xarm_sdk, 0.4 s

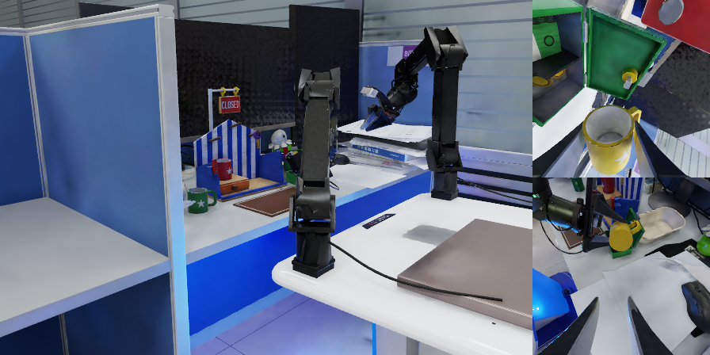R 285 -358 166, 43 66 -62, 84 -54 0, 31. L 382 -215 94, 71 -65 -26, 46 15 87, 52. Camera -442 910 365, 65 -71 -25, -74 -68 0
right.set_servo_cartesian([285.5, -358.4, 166.2, 179.6, -51.7, 57.4])
right.set_gripper_position(296)
left.set_servo_cartesian([381.6, -214.5, 93.9, 106.8, 24.2, 54.5])
left.set_gripper_position(500)

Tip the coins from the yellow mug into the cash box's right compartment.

right.set_servo_cartesian([285.5, -358.4, 166.3, 179.6, -51.6, 57.4])
right.set_gripper_position(290)
left.set_servo_cartesian([382.5, -210.5, 90.8, 106.2, 33.6, 54.0])
left.set_gripper_position(377)
